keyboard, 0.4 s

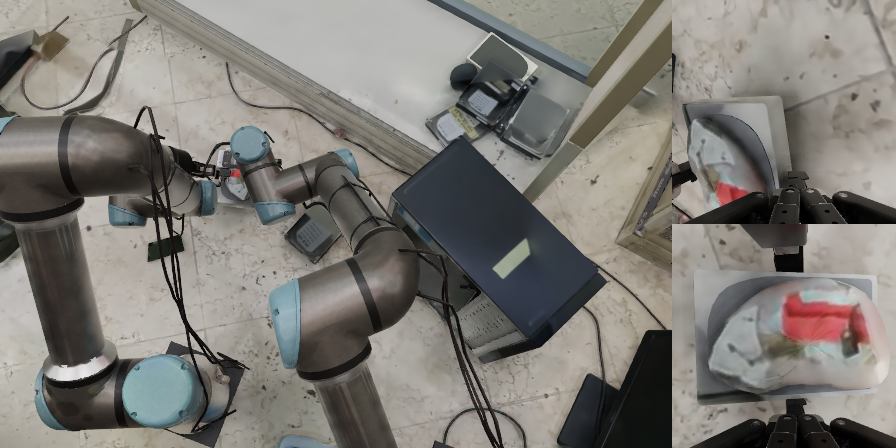R -174 1372 539, -1 99 15, 14 -15 98, 0. L -297 1378 555, 51 84 17, -85 47 25, 0. Camera 1436, 0 96 30, 100 0 0

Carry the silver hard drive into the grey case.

R> d9 s16 e3 L> d9 s11 e3
